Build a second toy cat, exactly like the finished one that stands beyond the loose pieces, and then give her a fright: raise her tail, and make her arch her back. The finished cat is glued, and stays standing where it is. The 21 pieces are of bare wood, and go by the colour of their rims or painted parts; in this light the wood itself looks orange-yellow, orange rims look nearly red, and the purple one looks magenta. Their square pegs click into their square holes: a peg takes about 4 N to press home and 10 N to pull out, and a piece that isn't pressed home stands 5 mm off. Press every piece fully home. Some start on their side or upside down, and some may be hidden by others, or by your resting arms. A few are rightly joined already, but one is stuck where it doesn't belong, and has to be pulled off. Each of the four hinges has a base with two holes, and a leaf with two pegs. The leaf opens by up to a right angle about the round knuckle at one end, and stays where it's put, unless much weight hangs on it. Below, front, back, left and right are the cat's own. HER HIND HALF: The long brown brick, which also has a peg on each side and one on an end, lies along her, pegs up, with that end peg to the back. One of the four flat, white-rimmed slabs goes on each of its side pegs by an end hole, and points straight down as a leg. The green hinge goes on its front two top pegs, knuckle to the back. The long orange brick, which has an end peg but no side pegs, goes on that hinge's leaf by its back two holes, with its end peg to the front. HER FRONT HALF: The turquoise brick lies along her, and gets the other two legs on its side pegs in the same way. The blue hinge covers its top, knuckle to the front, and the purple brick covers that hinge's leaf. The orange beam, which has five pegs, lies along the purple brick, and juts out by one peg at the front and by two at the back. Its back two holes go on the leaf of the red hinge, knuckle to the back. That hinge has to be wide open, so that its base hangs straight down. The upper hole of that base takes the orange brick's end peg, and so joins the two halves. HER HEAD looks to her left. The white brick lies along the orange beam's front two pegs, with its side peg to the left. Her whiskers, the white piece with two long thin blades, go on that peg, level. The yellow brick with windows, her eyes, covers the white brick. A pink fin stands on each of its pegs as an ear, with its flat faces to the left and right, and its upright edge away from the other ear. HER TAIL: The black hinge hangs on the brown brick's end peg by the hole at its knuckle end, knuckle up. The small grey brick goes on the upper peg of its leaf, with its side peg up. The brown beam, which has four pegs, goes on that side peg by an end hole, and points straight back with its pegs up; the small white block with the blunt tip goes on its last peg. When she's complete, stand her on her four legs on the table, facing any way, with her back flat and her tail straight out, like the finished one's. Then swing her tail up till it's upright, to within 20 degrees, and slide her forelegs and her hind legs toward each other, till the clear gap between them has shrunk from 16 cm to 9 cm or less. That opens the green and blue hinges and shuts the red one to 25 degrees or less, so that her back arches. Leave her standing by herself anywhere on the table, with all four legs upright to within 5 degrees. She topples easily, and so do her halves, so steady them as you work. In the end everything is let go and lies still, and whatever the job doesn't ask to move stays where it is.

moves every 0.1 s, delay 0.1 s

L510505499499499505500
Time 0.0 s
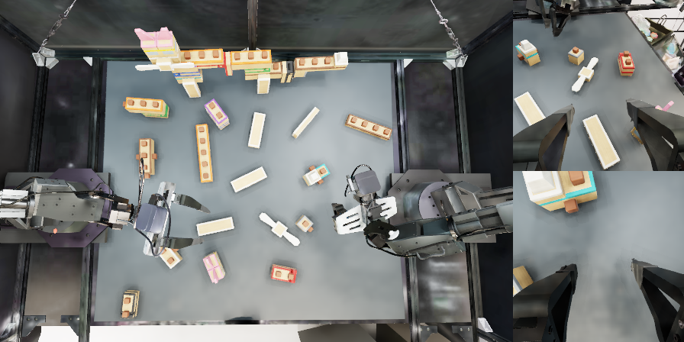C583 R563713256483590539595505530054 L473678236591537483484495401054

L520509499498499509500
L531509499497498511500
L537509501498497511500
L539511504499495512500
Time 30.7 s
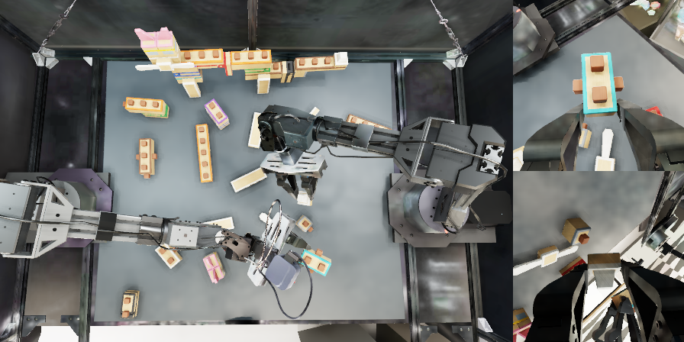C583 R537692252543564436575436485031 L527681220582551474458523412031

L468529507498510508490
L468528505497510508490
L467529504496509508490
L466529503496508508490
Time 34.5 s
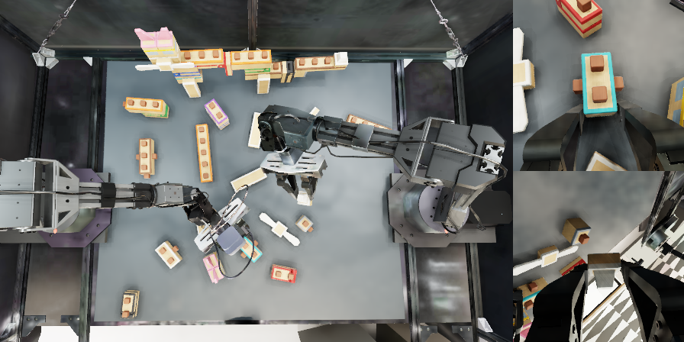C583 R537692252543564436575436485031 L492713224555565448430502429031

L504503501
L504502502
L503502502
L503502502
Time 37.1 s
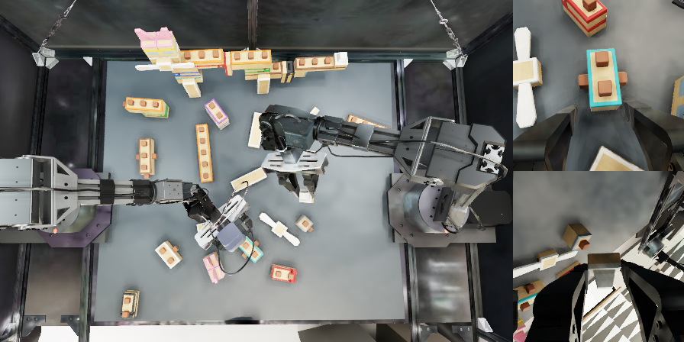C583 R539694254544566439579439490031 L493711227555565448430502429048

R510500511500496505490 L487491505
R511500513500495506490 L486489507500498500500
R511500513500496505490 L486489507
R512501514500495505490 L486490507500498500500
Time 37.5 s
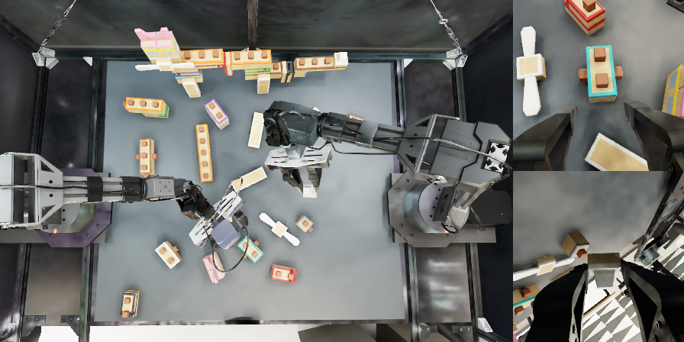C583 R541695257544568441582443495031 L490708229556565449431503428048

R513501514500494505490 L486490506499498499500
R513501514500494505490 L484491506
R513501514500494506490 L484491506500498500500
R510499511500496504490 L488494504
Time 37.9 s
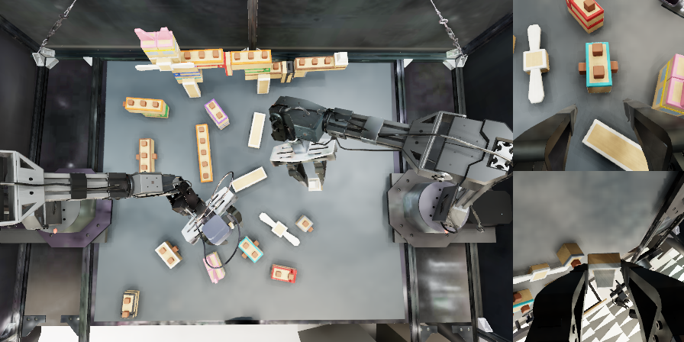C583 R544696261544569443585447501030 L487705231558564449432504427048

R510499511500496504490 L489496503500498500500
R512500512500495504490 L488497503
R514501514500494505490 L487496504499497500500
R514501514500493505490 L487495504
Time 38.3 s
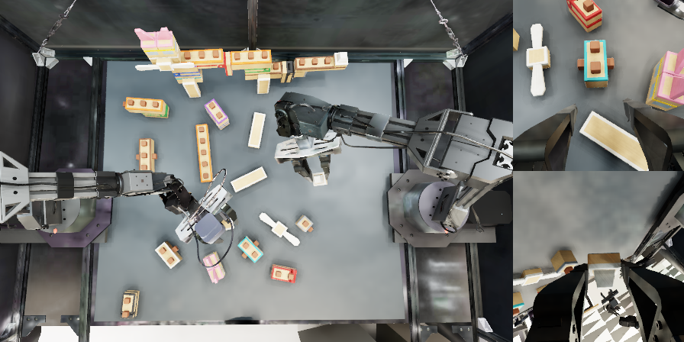C583 R548698265545571446587452508030 L483702232559563451433505426048

R513501512500494504490 L488497504
R513500512499494504490 L491499502
R514500513499494505490 L493501500
R515500514499493505490 L495502499
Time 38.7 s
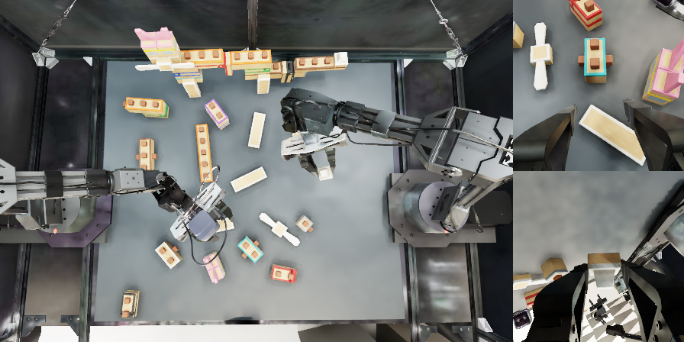C583 R552699269546573449588456516030 L481700233561563451434505425048

R515500513500493505490 L495503499
R514501512500493504490 L496502499
R515500512499493504490 L495503499
R515501513499493504490 L497501499
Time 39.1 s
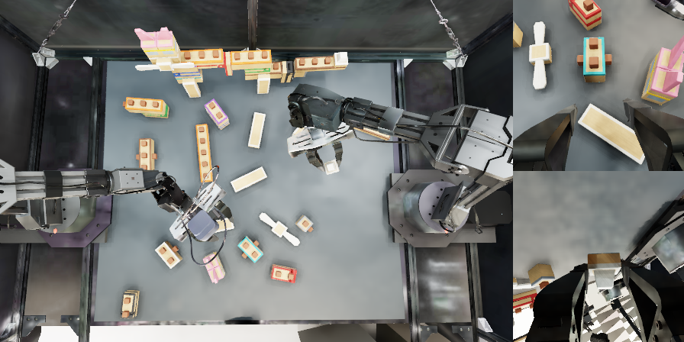C583 R556700273546574452589461525030 L481701233560563451434505425048

R516500513499493504490 L498501499
R516500513499493504490
R516501512499493503490
R516500512499493503490
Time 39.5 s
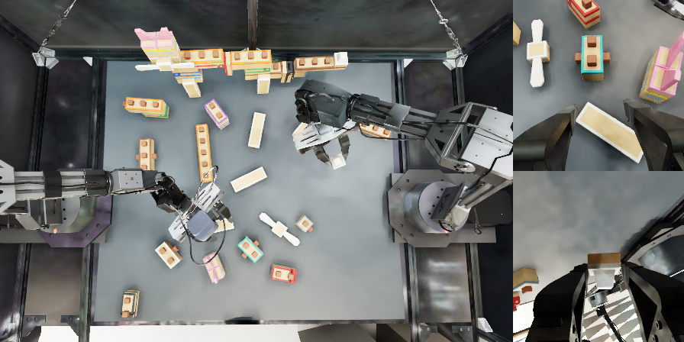C583 R560701278548576455587465534030 L480701233560563451434504425048

R516500511499492503490
R517500511499492504490
R517501511499492504490
R516500511499493503490
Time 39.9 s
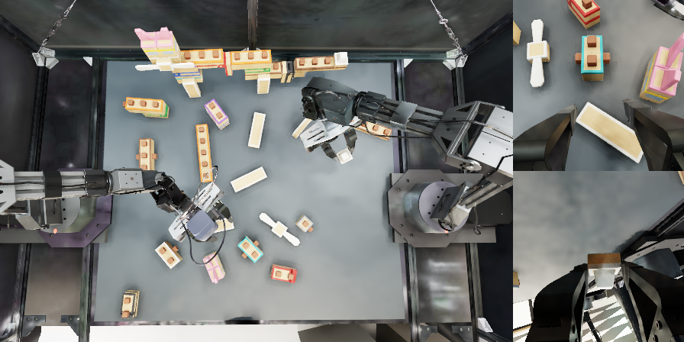C583 R565702281549577458585470544030 L480701233560563451434504425048

R517500511498493502490
R517500511498492503490
R517500511498492503490
R517500511498491503490
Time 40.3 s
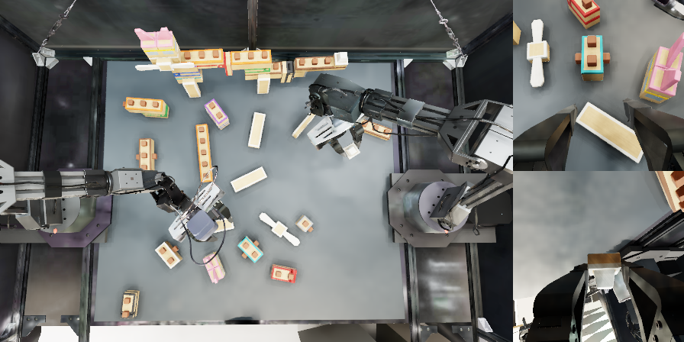C583 R570702285550577461581474552030 L480701233560563451434504425048

R516500509499492502490
R517500509499492502490
R517500509498492502490
R518500510498492502490
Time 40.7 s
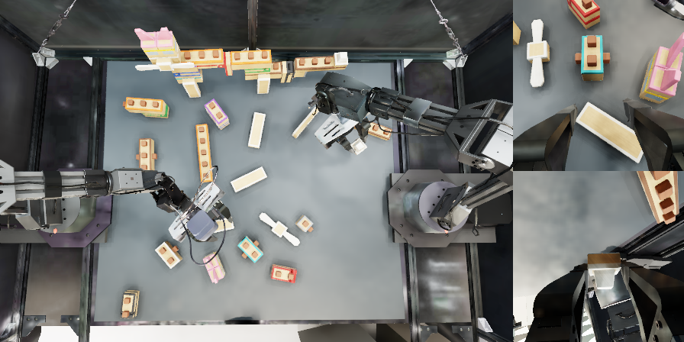C583 R574703288552578465576477561030 L480701233560563451434504425048

R518500510497492502490
R516500509498493502490
R516499508498493502490
R517499508498492502490
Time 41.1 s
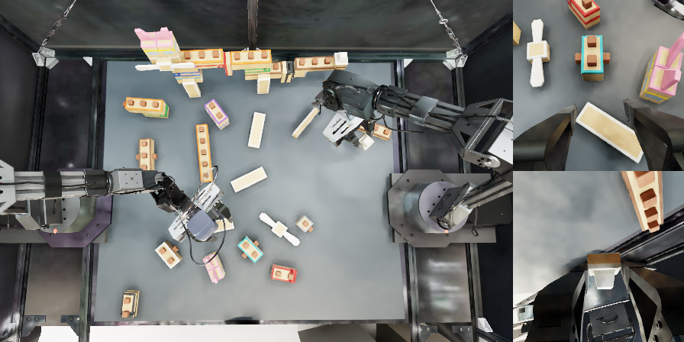C583 R579703292554578467570481569030 L480701233560563451434504425048

R518500509497491502490
R519500509497491502490
R514500507498494501490
R514500506498494501490
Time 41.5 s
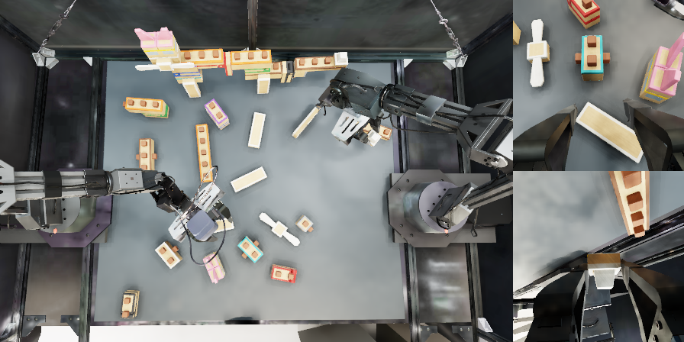C583 R583704295555578470563485577030 L480701233560563451434504425048

R516501507497492501490
R518501507497491501490
R518501507497492501490
R516501506497492501490
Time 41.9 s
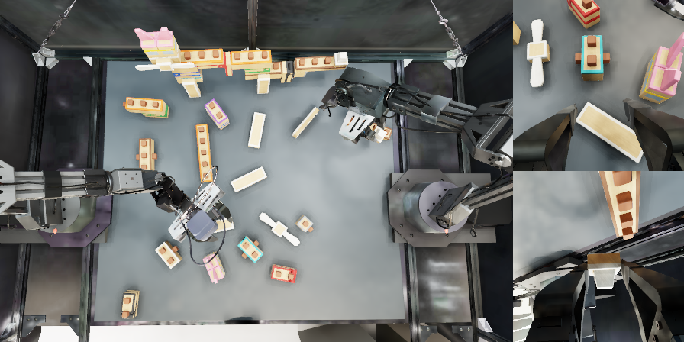C583 R587704297557578473556488582030 L480701233560563451434504425048

R515502506497493501490
R514502505497494500490
R514502504497494500490
R512502504498495500490
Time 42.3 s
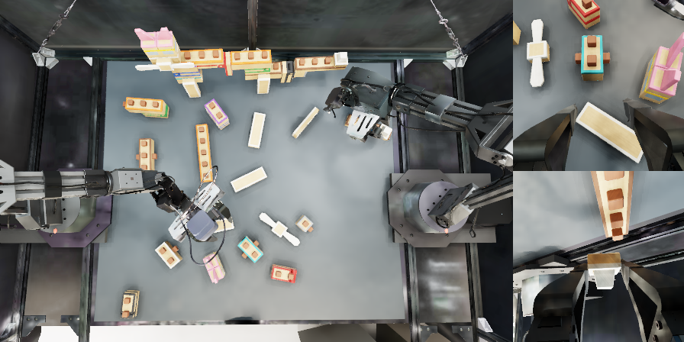C583 R591705299558577475548492587030 L480701233560563451434504425048

R511502503498496501490
R510503502498496501490
R510503502498496500490
R509503502498497500490
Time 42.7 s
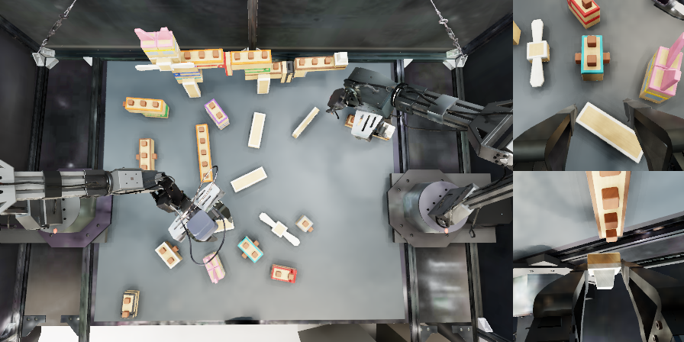C583 R593706300559577477543494590030 L480701233560563451434504425048

R509503502498497500490
R509503501498497500490
R508503501
R506502500
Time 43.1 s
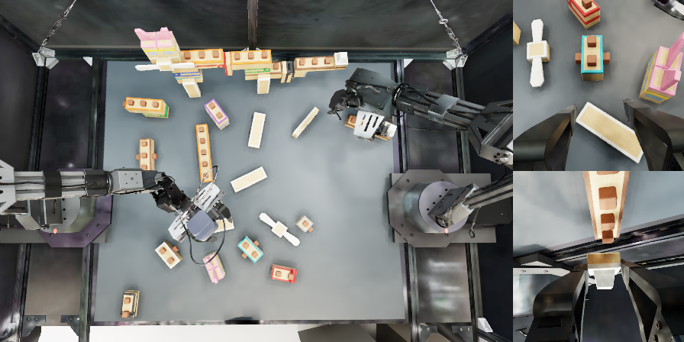C583 R595707301560577478540495591030 L480701233560563451434504425048

R506502500
R506503500498498500490
R507504500
R507504500
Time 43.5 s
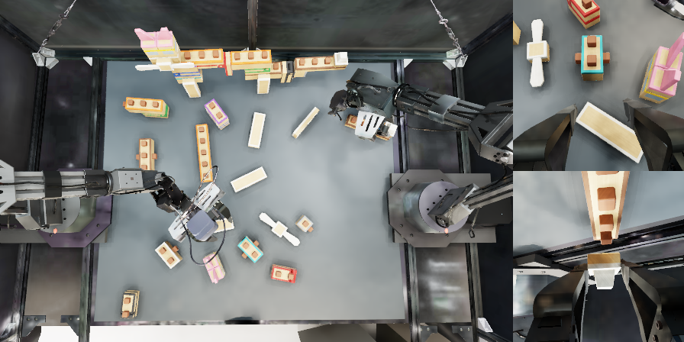C583 R595707301559577478539496592030 L480701233560563451434504425048

R507504500498498499490
R507505500
R507505500
R508505499498498499490
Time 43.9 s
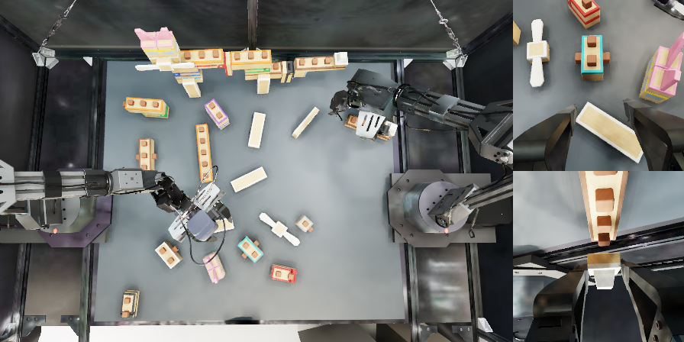C583 R596708302560578479538496593030 L480701233560563451434504425048

R508505499497498499490
R507505499497498499490
R506504499
R506504498
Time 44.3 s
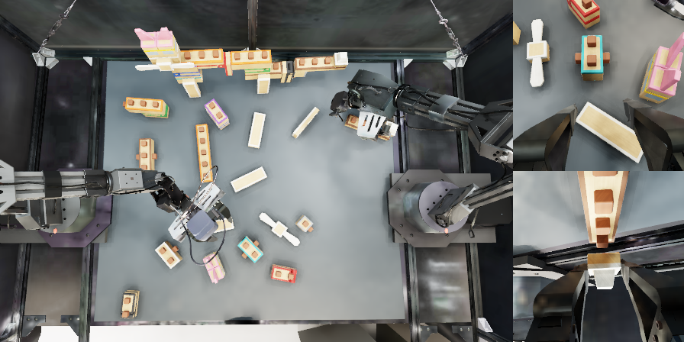C583 R596709302560578480536497593030 L480701233560563451434504425048

R506503498
R505503498
R505503499
R504503499
R503501499
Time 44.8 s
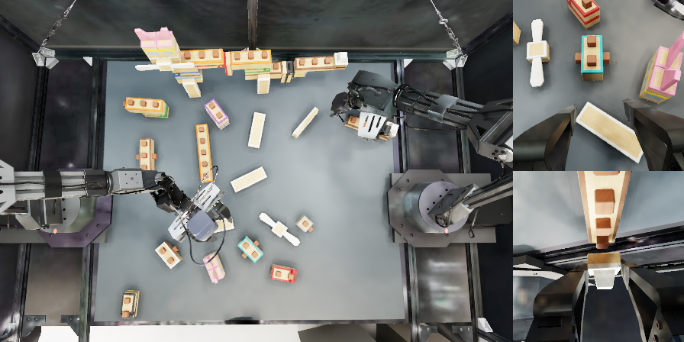C583 R597709302560577479536498593030 L480701233560563451434504425048

hold
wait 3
R499501500
R499502500
R498503501
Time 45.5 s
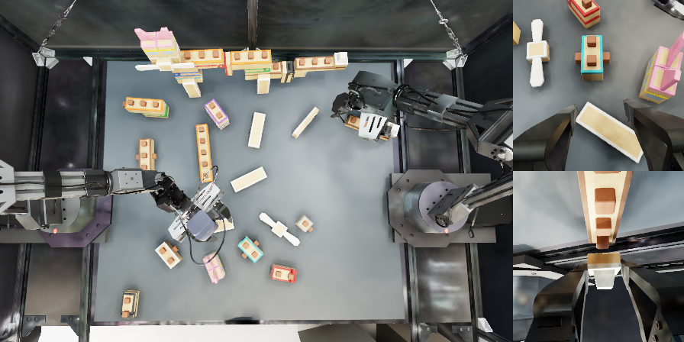C583 R598710302561576478535498594030 L480701233560563451434504425048

R498503501
R498503501
R498503501
R499503501
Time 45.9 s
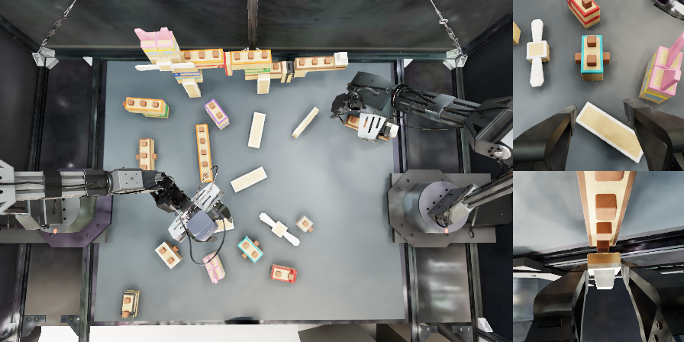C583 R598711302561576478535499594030 L480701233560563451434504425048

R499502501
hold
hold
hold
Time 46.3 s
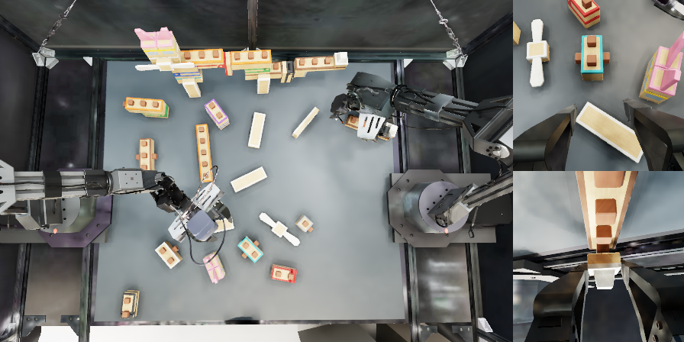C583 R598712302561576478535499594030 L480701233560563451434504425048

hold
R499501500
R499503500
R499503500
R499503500
R499503500
R499503500
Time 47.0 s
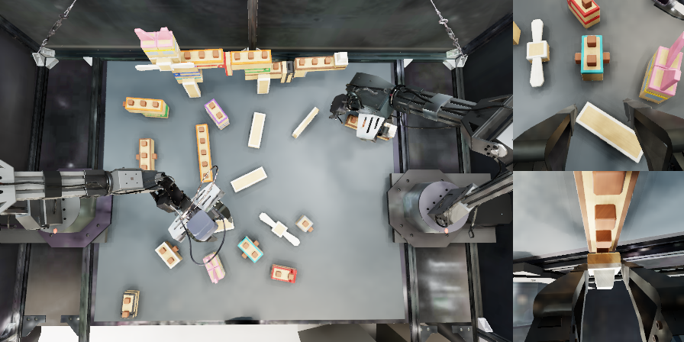C583 R597713302561576478535498594030 L480701233560563451434504425048

R500503500
R500503500
hold
hold
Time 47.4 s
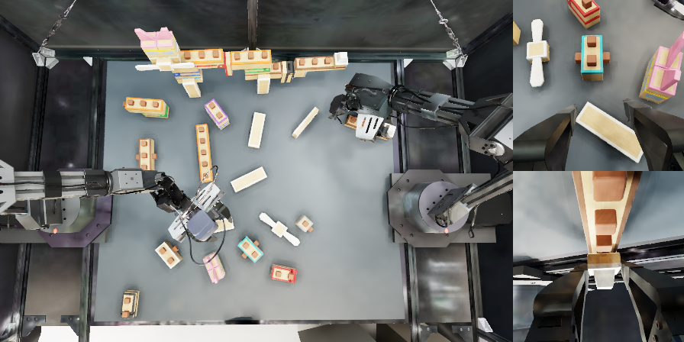C583 R597714302561577479535498594030 L480701233560563451434504425048

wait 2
R500501500
R500503499
R500504500
R499504500
R500503500
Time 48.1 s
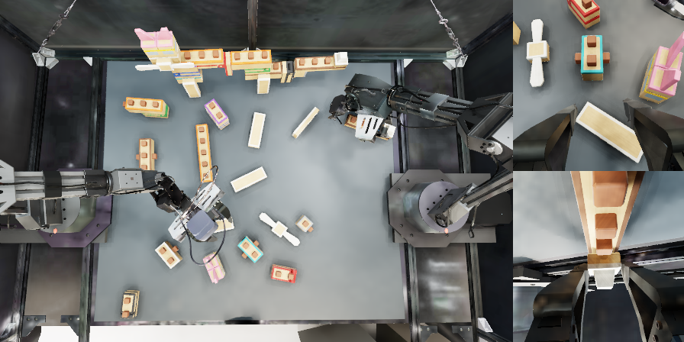C583 R597714302561576478535498594030 L480701233560563451434504425048

R500504500
R499504500
R500505500
R500505500
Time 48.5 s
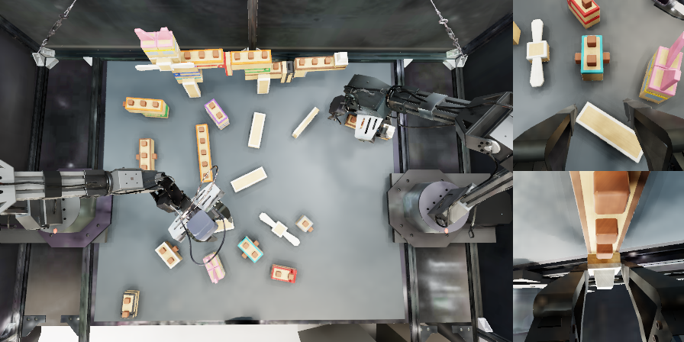C583 R597715302561576478535498594030 L480701233560563451434504425048

R500505499
R500504499
R499504500
R499504500
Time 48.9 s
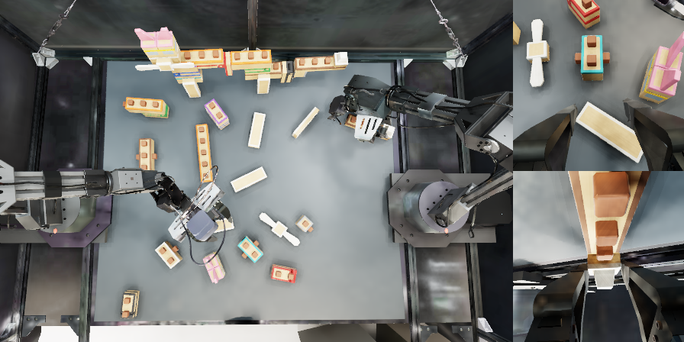C583 R597715302561576478536498593030 L480701233560563451434504425048

R499504500
R500502499
R500500499
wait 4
R499500500500500501519
R500500500500500501519
R500500500500500501516
hold
hold
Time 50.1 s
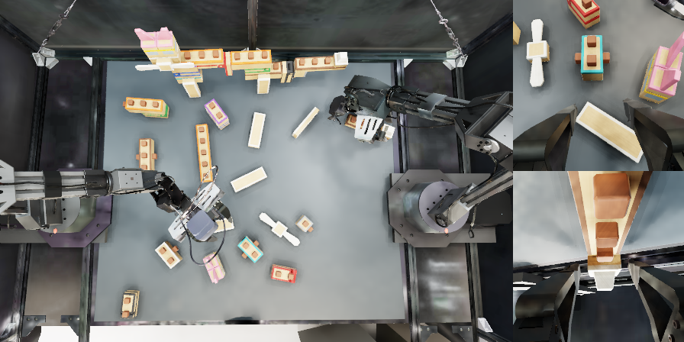C583 R598716302561576478536498593048 L480701233560563451434504425048

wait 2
R496494502
R492490503
R490488504
R489486505502499501500
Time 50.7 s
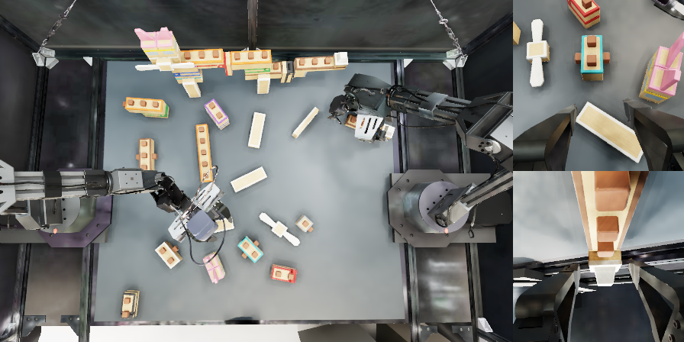C583 R597714302561576477536499593048 L480701233560563451434504425048

R488484504503499502500
R488483504503499502500
R490488503502499502500
R492488502503499502500
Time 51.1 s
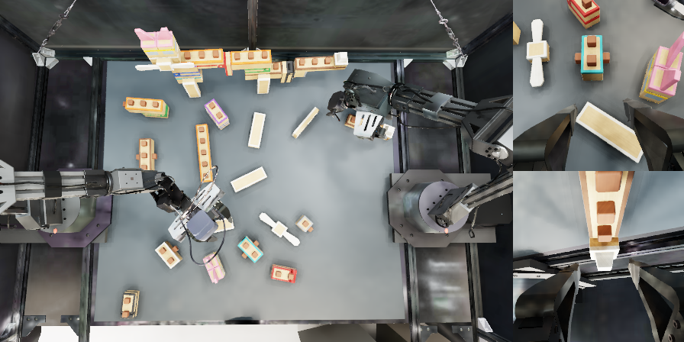C583 R595709303560577479536498593048 L480701233560563451434504425048

R492485501503498503500
R492482501504498504500
R492486501503498503500
R494486499503498503500
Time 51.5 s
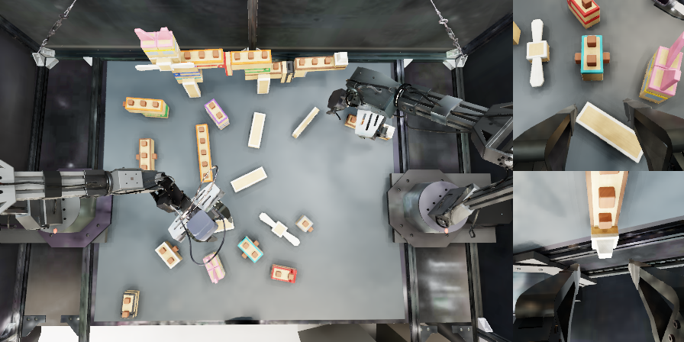C583 R593705303558579481535496593048 L480701233560563451434504425048

R495485498504498504500
R496483497505498505500
R498484495504498505500
R500484493504498504500
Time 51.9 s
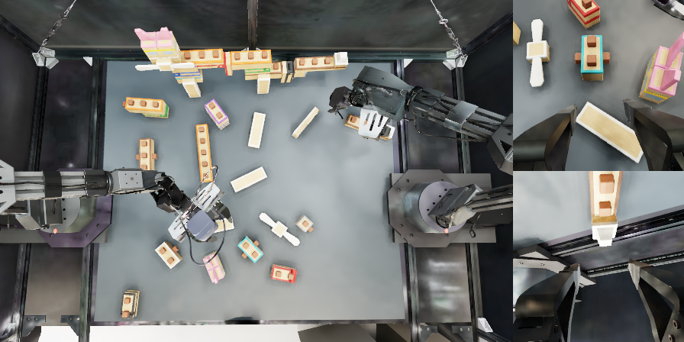C583 R592700302555583486534493594048 L480701233560563451434504425048

R500488494503498503500
R499494496502498502500
R499498498
hold
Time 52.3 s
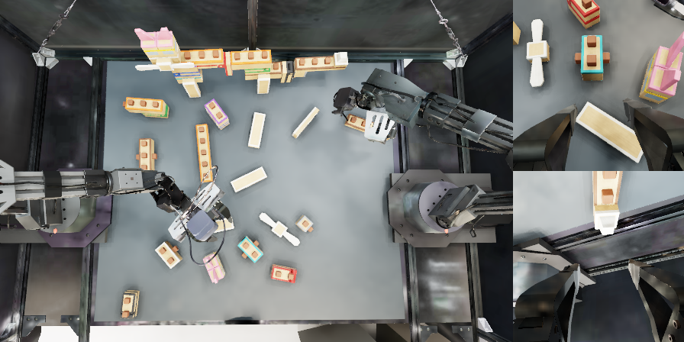C583 R593696301552585489533492594048 L480701233560563451434504425048

hold
hold
hold
hold
hold
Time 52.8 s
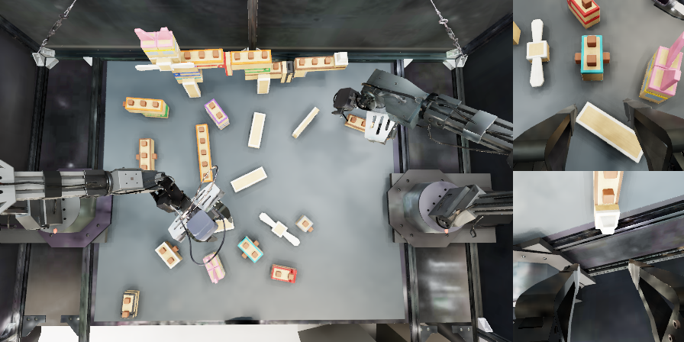C583 R592696301552585490533491594048 L480701233560563451434504425048

L507498509504497497500
L515496518508495494500
L520494525511494493500
L524490530512493492500
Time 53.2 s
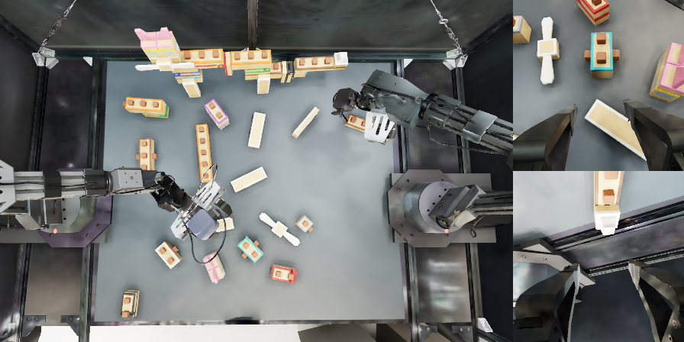C583 R592696301552585490533491594048 L482701236563564457437511423048

L526487535513492491500
L527485539514491491500
L520488529509493494500
L518488530510492495500
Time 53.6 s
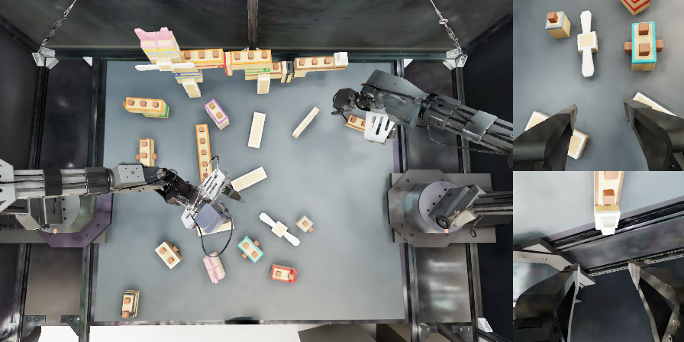C583 R592696301552585490533491594048 L489700246571564472444528422048

L519486535513492494500
L517487531511493495500
L515485534511492496500
L515484538513491496500
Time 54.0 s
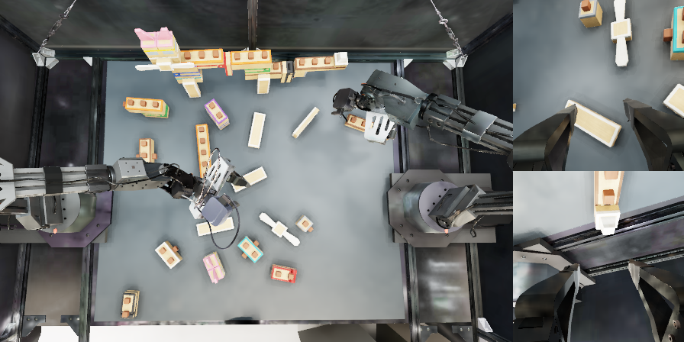C583 R592696301552585490533491594048 L493699255576564486451541423048

L513485535512492497500
L511485537512491498500
L510484541513490499500
L508484537512491499500
